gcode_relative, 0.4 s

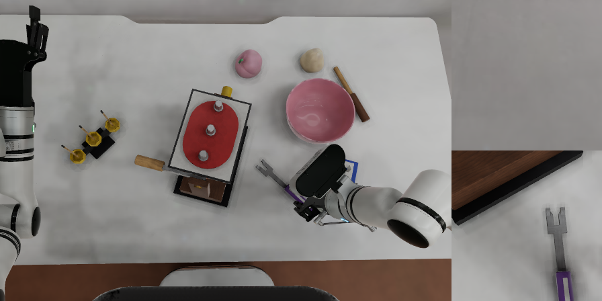R 252 -185 43, 18 18 -97, 72 -69 0, 32. L 495 310 305, 91 -7 40, -7 -100 -1, 58. Camera 149 3 782, 27 -3 -96, -1 -100 3

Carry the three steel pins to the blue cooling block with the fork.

T1 G91 G1 X5.5 Y6.0 Z-6.8 A0.0 B0.0 C0.0 S31.3
